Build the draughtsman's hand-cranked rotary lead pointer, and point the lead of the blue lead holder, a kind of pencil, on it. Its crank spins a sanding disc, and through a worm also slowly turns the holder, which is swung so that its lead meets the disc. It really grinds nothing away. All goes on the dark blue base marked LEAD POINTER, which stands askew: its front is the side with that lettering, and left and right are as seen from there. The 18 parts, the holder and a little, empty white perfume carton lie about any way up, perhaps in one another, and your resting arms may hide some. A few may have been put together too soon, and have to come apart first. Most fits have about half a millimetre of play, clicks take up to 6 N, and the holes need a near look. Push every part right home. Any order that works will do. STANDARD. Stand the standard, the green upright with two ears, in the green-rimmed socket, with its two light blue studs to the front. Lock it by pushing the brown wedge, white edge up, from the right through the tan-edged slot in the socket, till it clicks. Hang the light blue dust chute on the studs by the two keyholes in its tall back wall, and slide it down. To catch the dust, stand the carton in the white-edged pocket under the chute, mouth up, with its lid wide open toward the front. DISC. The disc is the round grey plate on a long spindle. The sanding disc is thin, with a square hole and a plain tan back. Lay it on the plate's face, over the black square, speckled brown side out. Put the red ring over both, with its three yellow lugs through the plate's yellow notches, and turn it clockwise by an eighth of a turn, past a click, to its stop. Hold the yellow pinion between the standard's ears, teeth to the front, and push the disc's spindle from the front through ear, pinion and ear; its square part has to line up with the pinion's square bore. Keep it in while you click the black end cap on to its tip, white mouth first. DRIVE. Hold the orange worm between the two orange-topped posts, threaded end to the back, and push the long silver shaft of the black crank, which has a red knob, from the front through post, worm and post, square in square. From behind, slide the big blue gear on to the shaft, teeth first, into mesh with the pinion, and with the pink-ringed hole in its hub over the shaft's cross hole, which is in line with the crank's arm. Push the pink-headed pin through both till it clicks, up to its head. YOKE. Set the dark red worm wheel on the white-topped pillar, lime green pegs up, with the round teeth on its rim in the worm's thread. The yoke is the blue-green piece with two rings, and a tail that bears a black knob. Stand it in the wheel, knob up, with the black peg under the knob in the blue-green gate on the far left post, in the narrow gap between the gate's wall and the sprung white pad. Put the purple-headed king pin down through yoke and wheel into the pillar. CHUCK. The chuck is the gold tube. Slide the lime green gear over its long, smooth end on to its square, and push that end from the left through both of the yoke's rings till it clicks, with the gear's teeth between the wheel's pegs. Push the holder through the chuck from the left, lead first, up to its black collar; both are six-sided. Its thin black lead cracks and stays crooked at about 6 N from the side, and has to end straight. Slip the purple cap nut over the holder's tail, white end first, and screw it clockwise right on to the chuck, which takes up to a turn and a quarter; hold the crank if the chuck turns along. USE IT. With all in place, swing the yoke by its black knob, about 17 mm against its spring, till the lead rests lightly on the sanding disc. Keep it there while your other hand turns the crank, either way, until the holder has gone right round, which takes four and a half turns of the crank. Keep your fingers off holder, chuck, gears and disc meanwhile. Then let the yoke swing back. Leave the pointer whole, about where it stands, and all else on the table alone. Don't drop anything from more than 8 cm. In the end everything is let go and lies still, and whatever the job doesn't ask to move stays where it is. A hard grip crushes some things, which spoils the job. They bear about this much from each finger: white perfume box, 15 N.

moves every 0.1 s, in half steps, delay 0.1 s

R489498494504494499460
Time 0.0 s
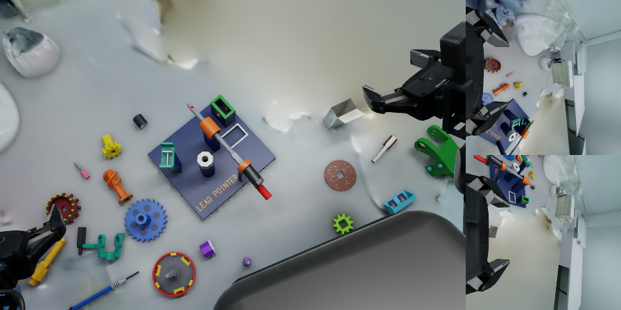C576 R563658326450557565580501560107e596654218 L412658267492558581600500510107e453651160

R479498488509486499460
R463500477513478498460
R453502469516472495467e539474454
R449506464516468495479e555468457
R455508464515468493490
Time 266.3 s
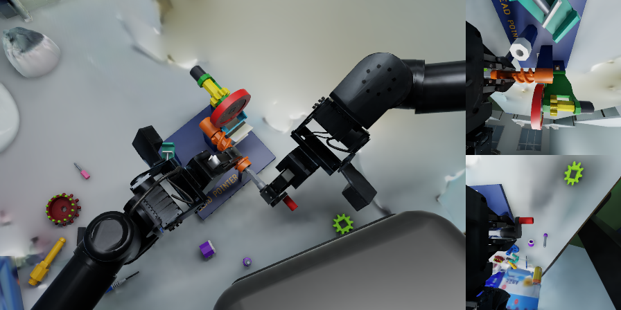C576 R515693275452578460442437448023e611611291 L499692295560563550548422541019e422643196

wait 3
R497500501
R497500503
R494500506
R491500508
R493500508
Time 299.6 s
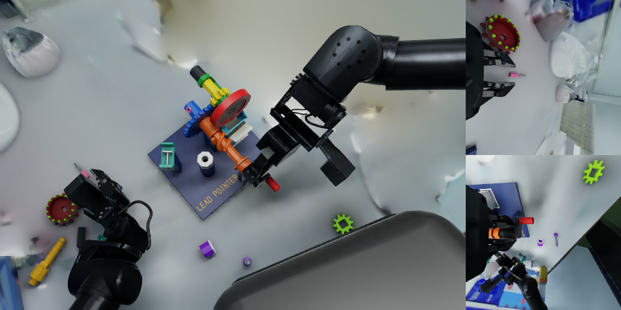C576 R507692285452577458442437449023e601612296 L412721289440552561571499570034e427647186

R496498507 L490504509
R496498507 L490504509
R496498507 L490502509
R496498507 L489502509
R496498507 L489504509
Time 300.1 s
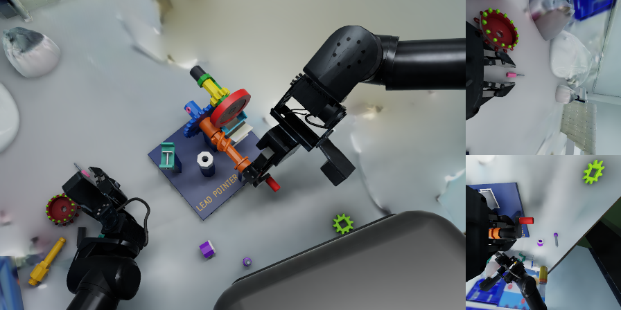C576 R507692285452577458442437449023e601612296 L410723290440552561571499570034e428647188

R496498507 L490504509
R496500507 L490504509
R496498507 L490502509
R496498507 L492500506
R496498507 L494498504
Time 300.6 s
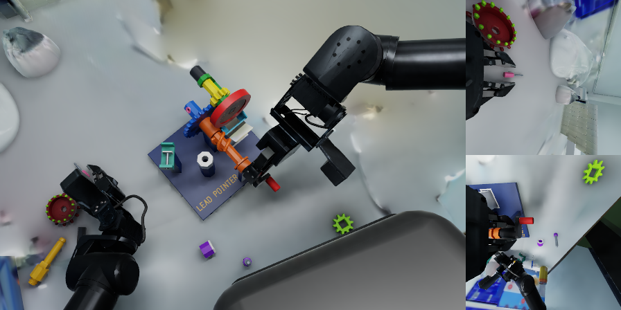C576 R507692285452577458442437449023e601612296 L409724292440552561571499571034e429648189

R496498507 L497498503
R496498507 L497498503
R496498507
R496498507
R496498507
R496498507
R496498507 L500500500499500497466
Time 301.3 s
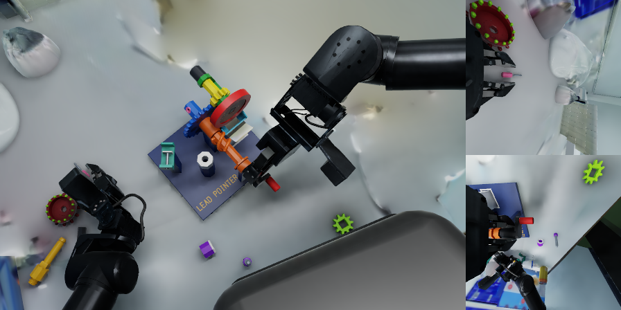C576 R507692285452577458442437449023e601612296 L408724293440552561571499571034e429648189

R496500507 L500500500499500497466
R496498507 L499496502502500501478
R496498507 L500498500502500501489
R496498507 L501502498498500499489
R496498507 L501502498498500499489
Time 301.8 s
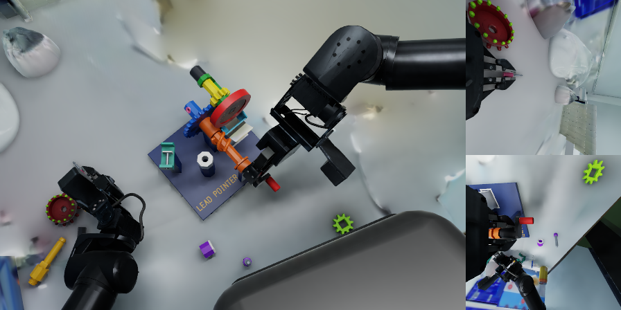C576 R507692285452577458442437449023e601612296 L408724293440552561571499571012e428647189

R496498507
R496498507
R496498507
R496498507
R496498507
R496498507
R496498507
R496498507
R496498507 L502478501
R496498507 L504456501498502499490
R496498507 L522448510491518495490
R496498507 L537450515485530493490
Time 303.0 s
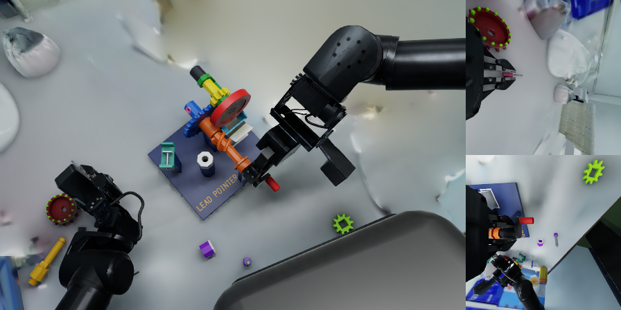C576 R507692285452577458442437449023e601612296 L410718293444556561574500567012e423644188

R496498507 L544452521485534493490
R496498507 L547460522484534490490
R496498507 L546462520484532490490
R496498507 L543460523485532493490
R496498507 L545462522485534493490
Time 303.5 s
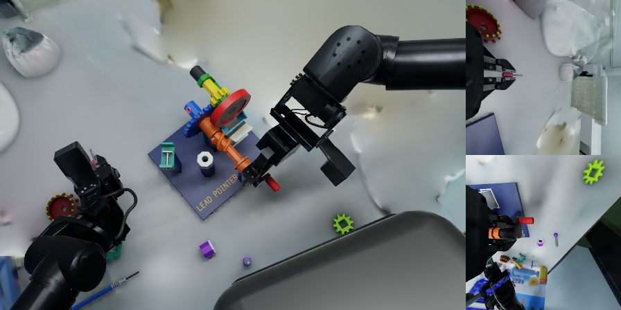C576 R507692285452577458442437449023e601612296 L421709296466568564589502545012e413635189

R496498507 L543460523486534491490
R496498507 L543460523484532490490
R496498507 L540460524485532493490
R496498507 L542460525485534493490
R496498507 L543462523484532492490
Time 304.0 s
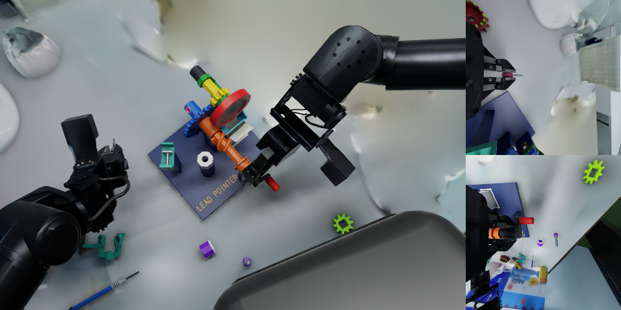C576 R507692285452577458442437449023e601612296 L433701300491580559599499515012e408628196

R496498507 L542460525485532493490
R496498507 L544460526486532491490
R496498507 L544462526484532490490
R496498507 L543462527486532491490
R496498507 L544462526485532493490
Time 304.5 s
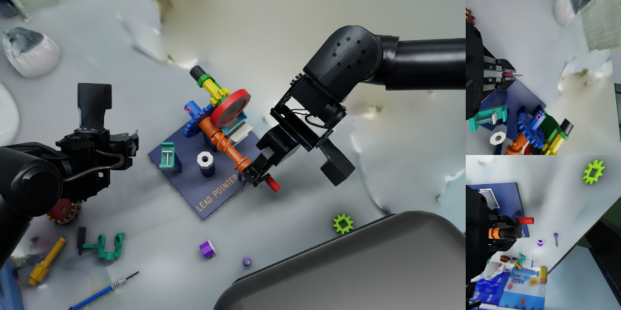C576 R507692285452577458442437449023e601612296 L445692304515588545599491486012e407622211

R496498507 L542464525484532492490
R496498507 L544462526484532492490
R496498507 L542462525484532492490
R496498507 L545462524484532492490
R496498507 L545464524484532492490
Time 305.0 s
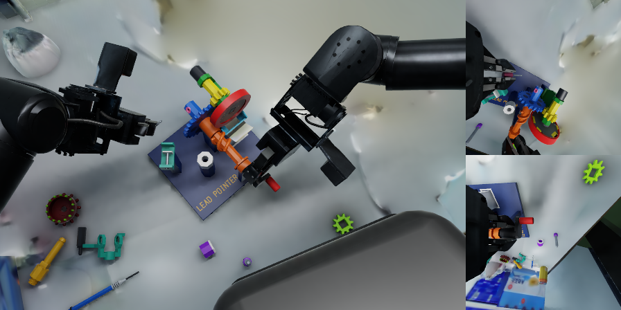C576 R507692285452577458442437449023e601612296 L457684309533592523589478460012e412615229

R496498507 L537480523491522495490
R496498507 L523496518496512501490
R496498507 L518504510494508498490e516476529
R496498507 L518502510496506499490e512476525
R496498507 L508502509497504501490
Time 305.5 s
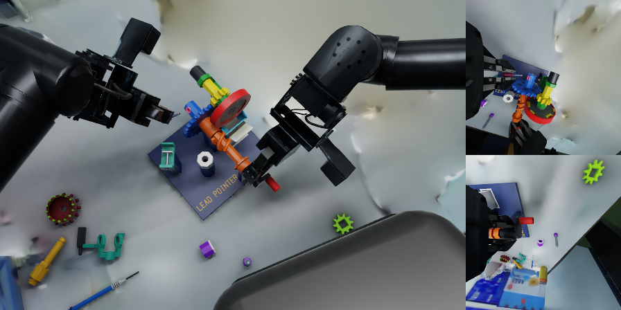C576 R507692285452577458442437449023e601612296 L465681313539591511581472448012e418607241

R496498507 L513502506
R496498507 L512502508498504499490
R496498507 L511502506
R496498507 L511502506498504499490
R496498507 L509502505e506484513
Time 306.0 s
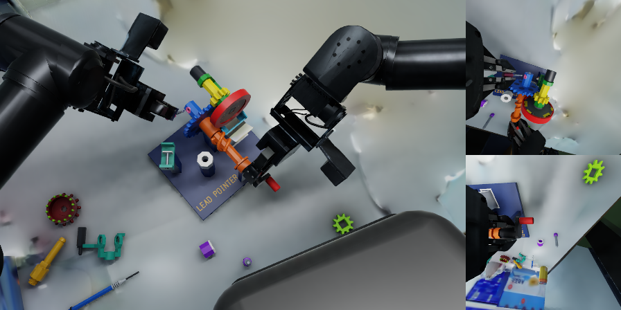C576 R507692285452577458442437449023e601612296 L467681314540591508579471446012e420605244

R496498507 L505502504e503486510
R496498507 L497502503
R496498507
R496498507
R496498507
R496498507
R496498507
R496498507
R496498507 L502502501
R496498507 L504504501
R496498507 L505506504
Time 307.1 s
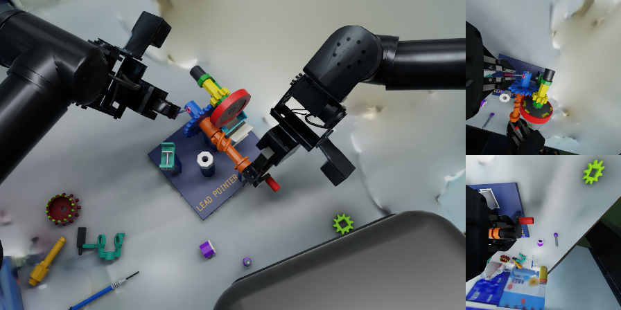C576 R507692285452577458442437449023e601612296 L468682315540591508579470446012e421604246

R496498507 L505508504
R496498507 L508508503
R496498507 L506508502
R496500507 L500500500
R496500507
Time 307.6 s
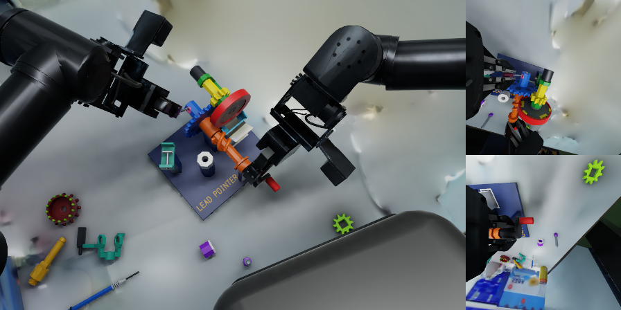C576 R507692285452577458442437449023e601612296 L468682316540591507579470446011e422604246

R496498507
R496498507
R496500507 L502500501
R496500507 L503500503
R496498507 L504500501
R496498507 L504500499
R496500507 L504502499
R496500507 L505502498
R496498507 L503504497
R496498507 L503504499
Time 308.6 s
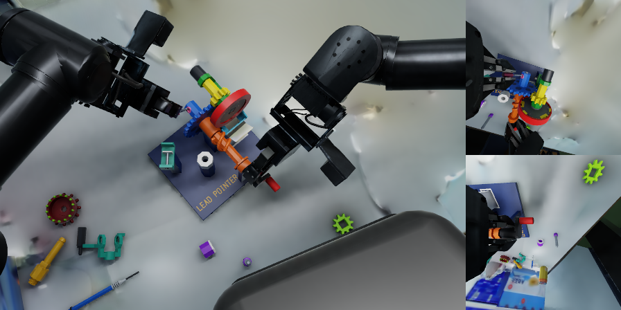C576 R507692285452577458442437449023e601612296 L468682316539592508579471446012e422603247

R496500507 L502504501e501490504
R496500507 Le502488505
R496498507 L502502501
R496498507
R496500507 L504502499
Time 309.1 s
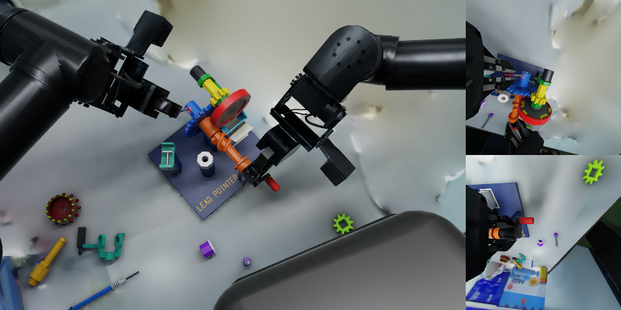C576 R507692285452577458442437449023e601612296 L468682316540591508579470446012e421602247

R496500507 L505504498
R496498507 L505504498
R496498507 L504502499
R496500507 L504502499
R496500507 L504504499
R496498507 L504504499
R496498507 L504502499
R496500507 L504502499
R496500507 L504504499
R496498507 L504502501
R496498507 L501500503
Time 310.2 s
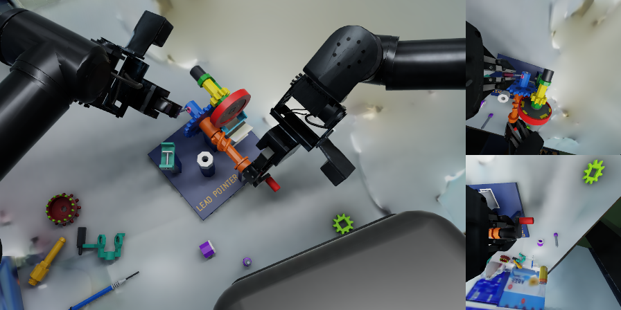C576 R507692285452577458442437449023e601612296 L468682316540592508579470446012e421602247

R496500507 L504500501
R496500507 L504500499
R496498507 L504502499
R496498507 L505502498
R496500507 L503504499
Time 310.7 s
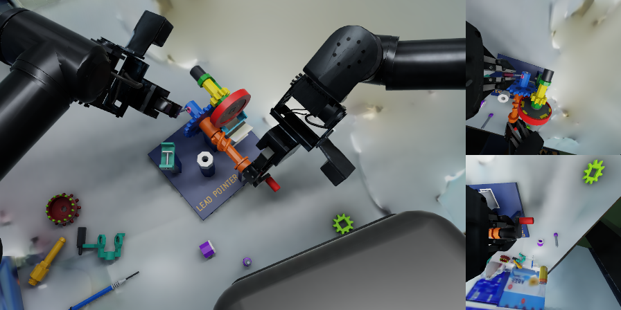C576 R507692285452577458442437449023e601612296 L468682316539592508579471446012e421602247

R496500507 L503504499
R496498507 L502504501
R496498507 L501504503498500499490
R496500507 L502502501
R496500507 L504500501
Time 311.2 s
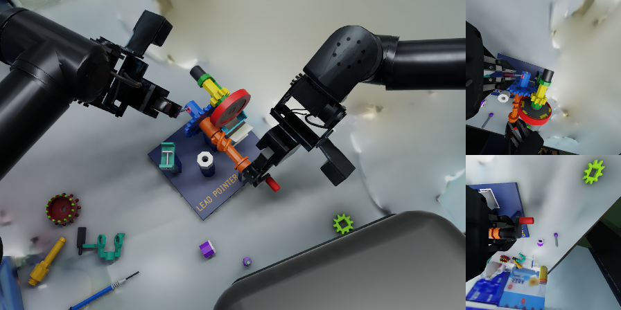C576 R507692285452577458442437449023e601612296 L468682316540591507579470446012e422602247

R496498507 L504502501
R496498507 L504504499
R496500507 L503504499
R496500507 L503502499e501492503
R496498507 L504502499e501492503
R496498507 L502504501
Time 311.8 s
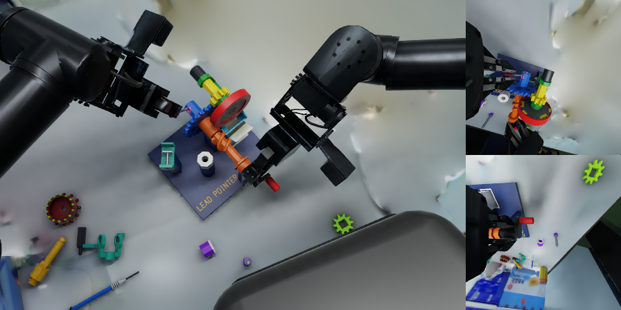C576 R507692285452577458442437449023e601612296 L468682316540592507579470446012e421601247

R496500507 L503502499
R496500507 L504502499
R496498507 L504502499
R496498507 L502502501
R496500507 L499498497
R496500507 L494492494
R496498507 L494494494
R496498507 L494496498
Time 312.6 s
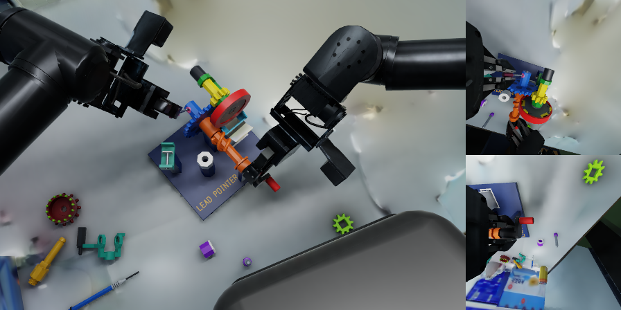C576 R507692285452577458442437449023e601612296 L468682315540591507579470446012e421600247

R496498507
R496498507
R496500507
R496500507
R496498507
R496498507
R496498507
R496498507
R496500507 L502500501494498504490
R496500507 L505500504490500511490
R496498507 L512498508489502513490
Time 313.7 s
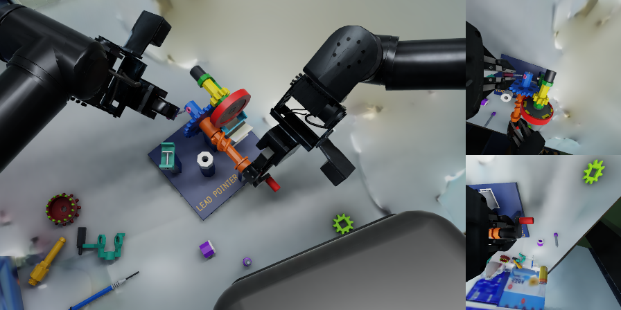C576 R507692285452577458442437449023e601612296 L467681315537593505580470448012e422600248

R496498507 L511498506490500509490
R496498507 L503500503
R496500507
R496500507
R496498507
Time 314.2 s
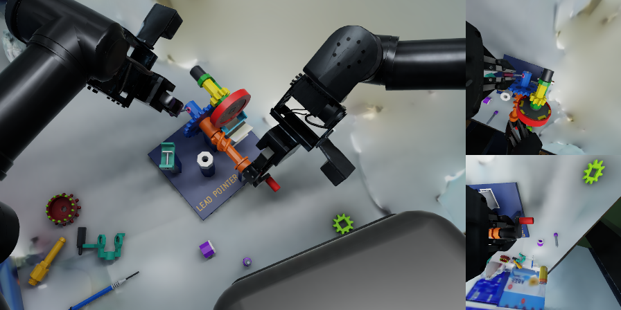C576 R507692285452577458442437449023e601612296 L469681316532595500581472449012e428598253

R496498507
R496498507
R496500507
R496500507
R496498507 L502502501
R496498507 L503502503
R496498507 L505506504
R496498507 L507508504
R496500507 L507508504
R496500507 L507508504
R496498507 L508510507e506490506
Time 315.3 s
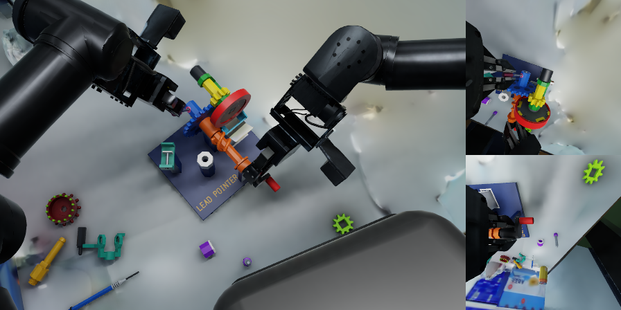C576 R507692285452577458442437449023e601612296 L470682317532595499581472449012e430599254

R496498507 L508510507e508490507
R496498507 L504506506
R496498507 L506506506
R496500507 L506508506
R496498507 L508508507
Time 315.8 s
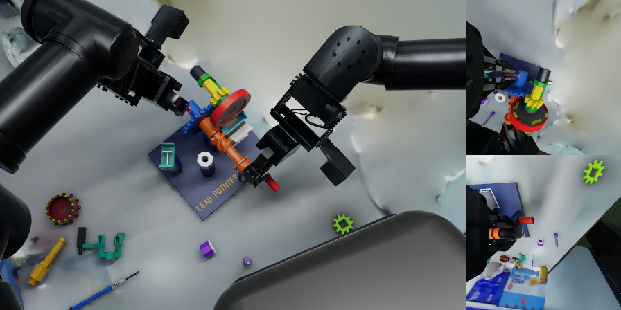C576 R507692285452577458442437449023e601612296 L471685318532595499581472449012e432598255

R496498507 L506508506
R496500507 L506510506
R496498507 L508510507
R496498507 L508512507
R496500507 L500500500500500500490
